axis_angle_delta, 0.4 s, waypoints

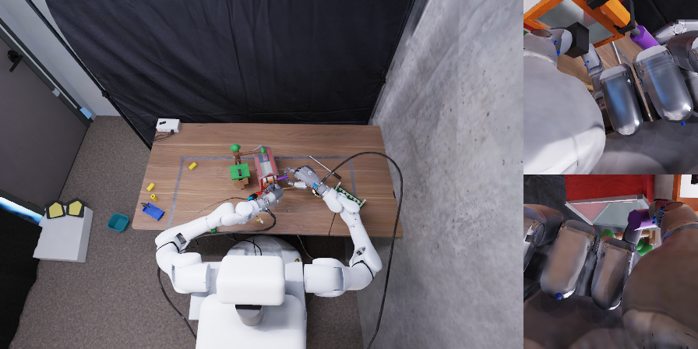R 518 -126 208, 22 77 -59, -86 -13 -49, 11, tips -52 -152 230, -51 -172 231, -28 -145 135, -6 -146 132, 13 -153 122. L 487 -55 166, 93 16 -34, 20 -98 9, 11, tips -65 157 213, -66 177 215, -37 152 123, -16 154 122, 3 162 113. Camera -103 -32 1455, 46 2 -89, 1 -100 -2

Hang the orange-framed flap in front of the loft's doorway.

right position: -0.3 0.9 0.0; rotation: 0.17 -0.18 0.97 0.5; gripper: 0.0; thumb: 0.0 0.1 0.0; index: 0.0 0.0 0.0
left position: 0.0 0.0 0.0; rotation: -0.85 -0.44 -0.30 0.1; gripper: 0.0; thumb: 0.0 0.0 0.0; index: 0.0 0.0 0.0; ring: 0.0 0.0 0.0
